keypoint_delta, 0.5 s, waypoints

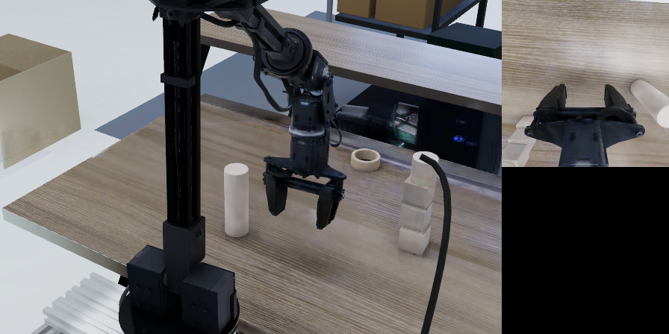R 57 484 730, -3 99 -14, -87 4 50, 51. Camera 554, 0 51 86, 100 0 0

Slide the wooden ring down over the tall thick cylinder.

R584501642523503587507497545
